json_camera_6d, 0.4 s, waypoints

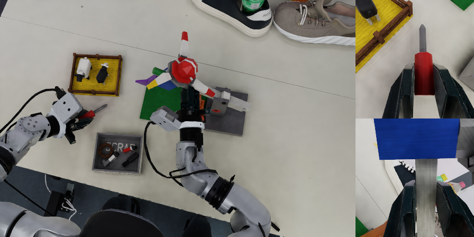R 27 -78 855, -1 -98 20, 48 -18 -86, 18. L -230 -5 953, 59 -21 78, 59 77 -25, 18. Camera 947, 0 -29 -96
{"right": {"position": [0.027, -0.078, 0.855], "rotation": [-0.876, -0.085, -0.475, 0.482, -0.183, -0.857], "gripper": 0.018}, "left": {"position": [-0.230, -0.005, 0.953], "rotation": [0.548, -0.610, -0.572, 0.594, 0.765, -0.247], "gripper": 0.018}}

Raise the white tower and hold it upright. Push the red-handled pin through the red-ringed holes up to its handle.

{"right": {"position": [0.033, -0.080, 0.841], "rotation": [-0.792, -0.103, -0.601, 0.610, -0.136, -0.781], "gripper": 0.005}, "left": {"position": [-0.190, -0.004, 0.921], "rotation": [0.450, -0.635, -0.628, 0.669, 0.706, -0.234], "gripper": 0.003}}
